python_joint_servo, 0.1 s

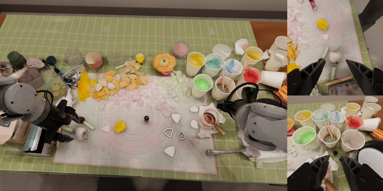R joints -130 28 99 -130 134 -7 -45, 403 -299 97, 58 -12 -81, -20 -98 1, 32. L joints 126 37 -87 -111 -43 -6 -39, 303 275 64, -6 -34 -94, -99 16 0, 57. Camera 119 14 748, 44 1 -90, 3 -100 0
right.servo_j([-2.273, 0.490, 1.731, -2.263, 2.331, -0.117, -0.781])
right.gripper.move(0.032)
left.servo_j([2.193, 0.647, -1.526, -1.936, -0.759, -0.100, -0.687])
left.gripper.move(0.057)

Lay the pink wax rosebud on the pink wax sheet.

right.gripper.move(0.033)
left.servo_j([2.255, 0.648, -1.554, -1.930, -0.749, -0.089, -0.649])
left.gripper.move(0.056)
